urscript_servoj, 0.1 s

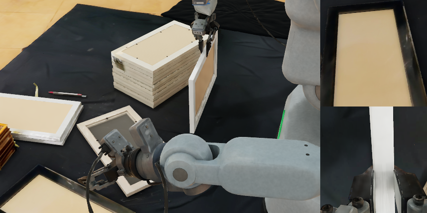R joints -30 30 -23 111 -25 -41 -86, 330 -264 237, -7 0 -100, 100 4 -7, 15. L joints 93 -65 -47 -107 -15 22 22, 432 342 231, 81 -19 -55, -25 -97 -4, 101. Camera 62 885 893, 28 -75 -60, -94 -35 0
servoj([-0.5237, 0.5303, -0.3988, 1.9400, -0.4288, -0.7101, -1.5047]) # right
rq_move(218) # right
servoj([1.6191, -1.1281, -0.8151, -1.8699, -0.2703, 0.3841, 0.3919]) # left
rq_move(0) # left

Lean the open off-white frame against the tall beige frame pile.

servoj([-0.4913, 0.5284, -0.3833, 1.8311, -0.3845, -0.7062, -1.5146]) # right
rq_move(255) # right
